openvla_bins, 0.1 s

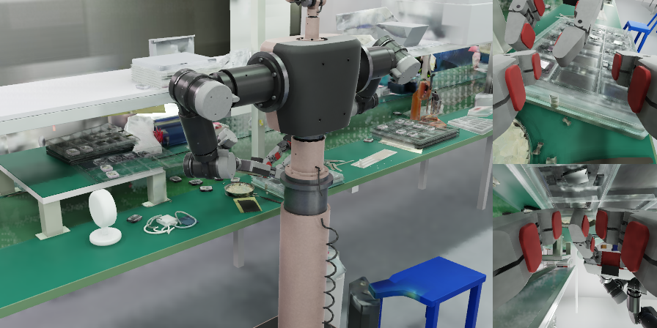R 90 28 2263, -70 65 -30, 58 26 -77, 53. L 123 45 2218, 60 17 79, 78 13 -62, 106. Base. Camera 860, 0 -94 -34

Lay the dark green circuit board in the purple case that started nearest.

129 129 127 129 128 127 127 129 128 129 127 128 128 254 128 128 128
